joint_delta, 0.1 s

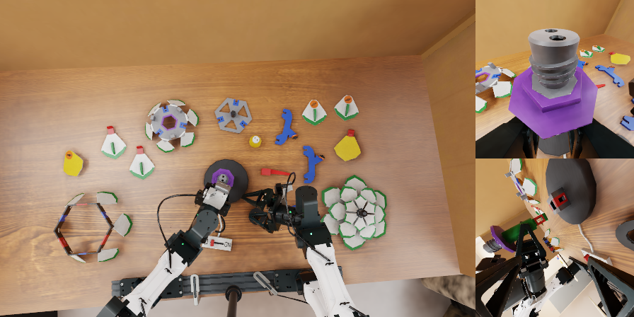R joints 7 74 30 -10 -57 73, 246 -79 125, 24 87 -43, -59 -22 -78, 96. L joints -44 84 33 25 -15 -7, 326 4 132, 81 -39 -43, -44 -90 -1, 30. Camera 271 -28 1115, 12 -2 -99, -4 -100 1

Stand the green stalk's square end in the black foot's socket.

L500514512531491502470
